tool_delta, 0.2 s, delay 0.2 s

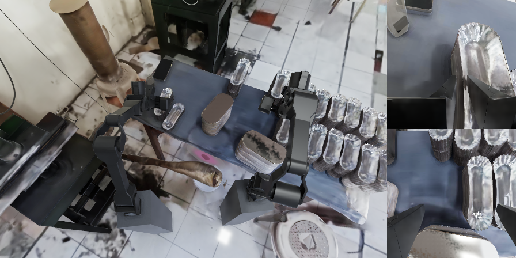R 330 677 435, 20 89 41, 89 1 -45, 85. L -200 840 634, 32 69 65, 94 -18 -28, 10. Camera 915, -2 87 48, 100 2 0

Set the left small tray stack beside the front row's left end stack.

R500500500500500500501 L517504483500500500493
